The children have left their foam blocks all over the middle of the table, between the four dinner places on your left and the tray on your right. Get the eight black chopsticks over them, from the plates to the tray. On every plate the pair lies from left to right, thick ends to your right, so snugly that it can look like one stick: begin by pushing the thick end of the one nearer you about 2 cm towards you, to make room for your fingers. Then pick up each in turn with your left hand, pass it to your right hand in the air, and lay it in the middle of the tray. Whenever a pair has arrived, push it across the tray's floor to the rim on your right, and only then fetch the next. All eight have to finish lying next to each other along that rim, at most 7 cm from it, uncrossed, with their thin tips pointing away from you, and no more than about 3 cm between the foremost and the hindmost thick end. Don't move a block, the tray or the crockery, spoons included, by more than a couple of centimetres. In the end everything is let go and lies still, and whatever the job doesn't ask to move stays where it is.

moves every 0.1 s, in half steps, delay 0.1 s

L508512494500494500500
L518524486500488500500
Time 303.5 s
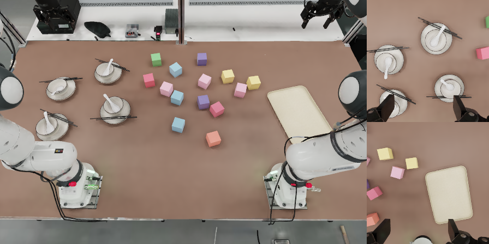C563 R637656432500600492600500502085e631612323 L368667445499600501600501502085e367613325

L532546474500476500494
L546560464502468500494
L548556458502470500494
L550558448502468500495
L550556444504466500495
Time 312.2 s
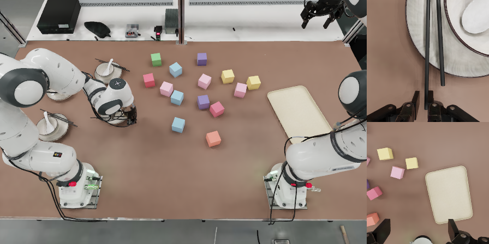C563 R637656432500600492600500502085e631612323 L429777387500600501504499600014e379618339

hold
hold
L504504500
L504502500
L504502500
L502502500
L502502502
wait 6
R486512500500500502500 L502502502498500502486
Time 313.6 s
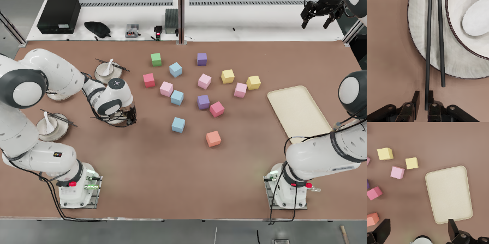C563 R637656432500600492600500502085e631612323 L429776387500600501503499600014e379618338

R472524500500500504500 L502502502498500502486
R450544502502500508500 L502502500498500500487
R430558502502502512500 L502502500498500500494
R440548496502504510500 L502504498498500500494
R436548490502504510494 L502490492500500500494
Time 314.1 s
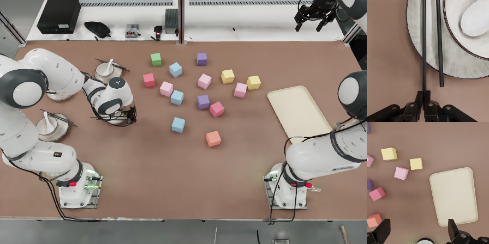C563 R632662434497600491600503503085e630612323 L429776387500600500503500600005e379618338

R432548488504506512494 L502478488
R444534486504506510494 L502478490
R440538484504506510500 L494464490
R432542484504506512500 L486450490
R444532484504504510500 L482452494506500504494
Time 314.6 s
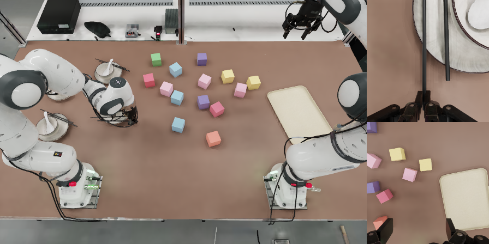C563 R622671435492599491600509503079e629612322 L431775385502600497503503600005e380618337

R438540484504504510500 L490444484508500504494
R432544484504506512500 L500442472508500504494
R444534486504506510500 L496452472506500504494
R448532484504506510494 L502438484508502506494
R448530484504506510494 L508422496508502506494
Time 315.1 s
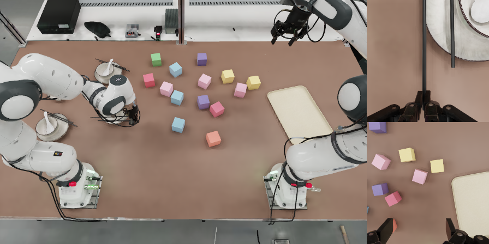C563 R612680435486599492599514503079e629612321 L435768382502600496503504600005e380615328

R444532486504506510494 L520406504508502504494
R440536484504506510500 L542410514512512502494
R436540486504506512500 L560420520516522502494
R440538486504506510500 L564438520516524502494
R438540486504506512500 L570460524516532502494
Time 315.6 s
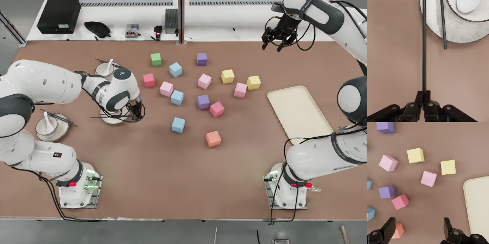C563 R603688435481598493598519502073e628612320 L443756383502600499509500600005e380613318

R434542486502506512500 L572478532516538502494
R442534486502506510500 L562490530514534502494
R440538488502506510494 L572502530512534498494
R436540492502506512494 L582508534512538496494
R444536494502506510494 L576510532510534496494
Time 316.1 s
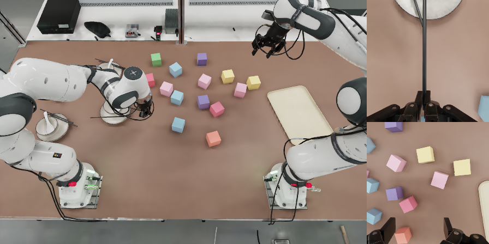C563 R593697434475597494597525502071e627612320 L455751386502600508530492595005e382614321

R442542496502506510500 L586510532510536494494
R436546498502506512500 L592508534512540494494
R442542500502506510500 L582506532512534494494
R438546502500504510500 L588506534512536492494
R436550504500504510500 L590506536512540490494
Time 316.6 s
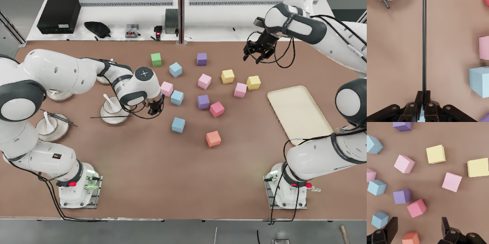C563 R584705433470595496595530501067e626612321 L469752390507599512550487586005e384617332

R442544504500504510500 L580506536512536492494
R438548504500504512494 L584508536512538492494
R436550504502504512494 L590508538514540490494
R442542504502502510494 L582506534512536490494
R440546504502500510500 L586508534512536490494
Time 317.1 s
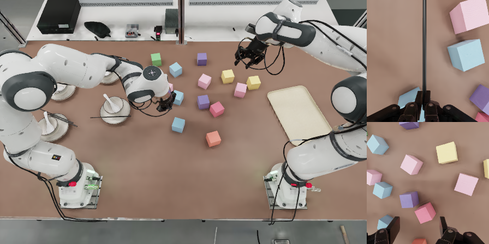C563 R574713433464593497593536500061e624613325 L484752395515598514567480571005e387621341

R436548504502500512500 L592508536512540490494
R444544504502500512500 L582506534512536490494
R442548504502500512495 L590506536510538488494
R438552504502500512495 L596508538510540488494
R444544504502500510495 L586506534510534488494
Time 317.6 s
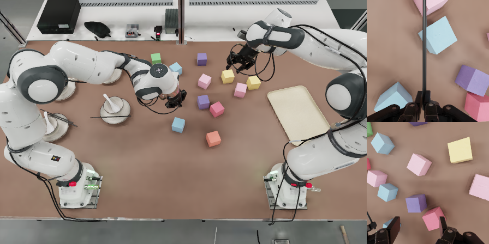C563 R564722433459591497591541499059e622614329 L497752399523596514580473554005e391627349

R440548504502500510500 L592508534510536488494
R436550504504500512500 L598506532510540486494
R444544504504500512500 L590504528510536486494
R442548504502500510500 L596504528508538486494
R440550504502500510500 L602504530508540484494
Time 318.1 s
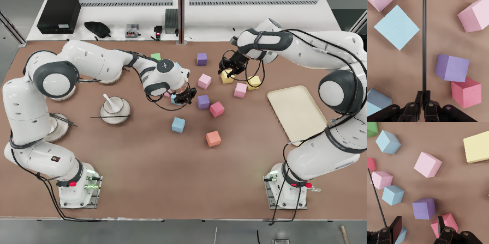C563 R555731433454589498589546499056e620616335 L511752404532594511588467534005e395635358

R444544506502500510500 L592504526508536486494
R438548508504500512494 L596504530506536486494
R434552510504500512494 L596506530506538486494
R442542510504500510494 L580504526504532490494
R444542510502500508500 L570504522504526490494
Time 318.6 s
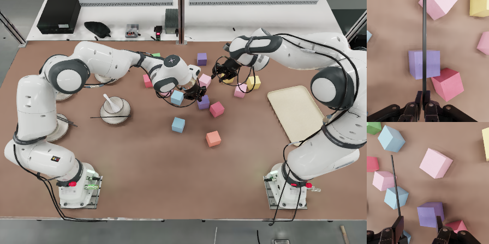C563 R546740433449586499586551500050e617619340 L526752408541591504590459512005e398646366

R448538512502500508500 L558504518502520492494
R454532514502500508500 L546502514504516494494
R458530516502500506500 L532500510504510496494
R462528516 L522498504504506498494
R464524514 L516498502
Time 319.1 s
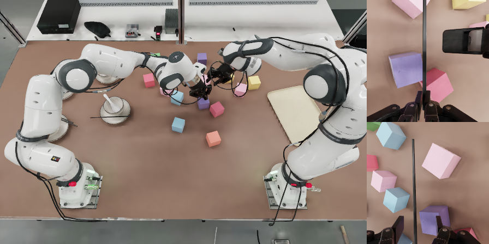C563 R539747432448585499585552500050e614622346 L533753411545589500589455503005e400654371

R468518512 L514496498
R472516512 L512496498
R474514512 L512498498
R474514512 L510500500
R472516512 L508500500
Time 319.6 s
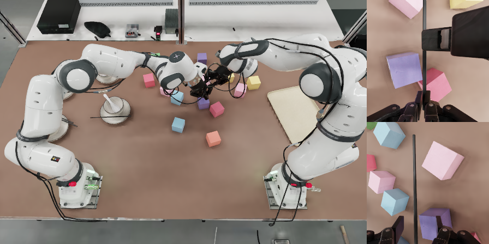C563 R537751433447585499585553500050e613624349 L534753411545589500589455502005e401655371

R472514512 L504502502
R476510512
R480506512
R482502512
R484500510
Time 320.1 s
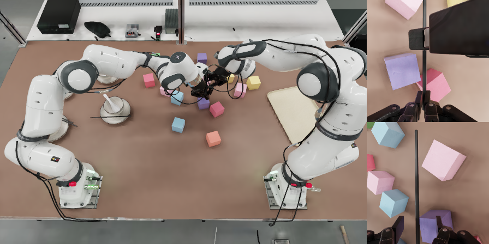C563 R535753433447585498585553500050e612626350 L535753411545589500589455500005e402656371

R484498510
R486500508
R490502506
R494502504
hold
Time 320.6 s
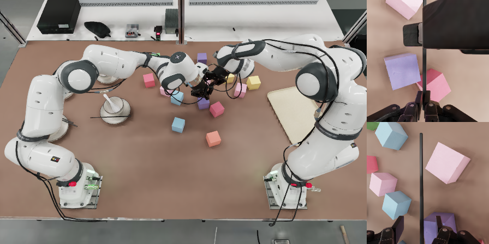C563 R533753434446584499584554500050e611626351 L535753411545589500589455500005e402656371

hold
hold
hold
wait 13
R502498498500500500460
R502498498500500500460
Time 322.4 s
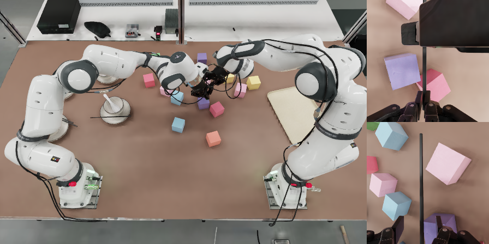C563 R533753434446584500584554500050e611627351 L535753411545589500589455501005e402656371

R502498498500500500460
R502498498500500500465
R502498498500500500480
R502498498500500500490
R502498498500500500494
